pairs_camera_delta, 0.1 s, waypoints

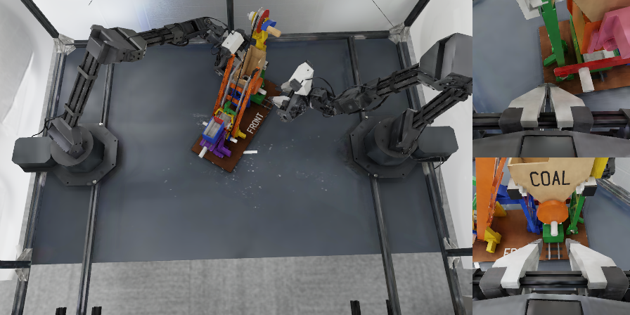R 122 -193 979, -73 -28 62, 53 -80 26, 36. L 35 -302 1089, 69 52 50, -59 81 -4, 1. Camera 968, -1 -30 -95

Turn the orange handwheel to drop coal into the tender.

R: position x=-9 y=-3 z=+6 rotation rx=+0.2 ry=-0.1 rz=-0.5 grip=-1 | L: position x=-5 y=+6 z=+13 rotation rx=-0.6 ry=-1.6 rz=+0.6 grip=-1
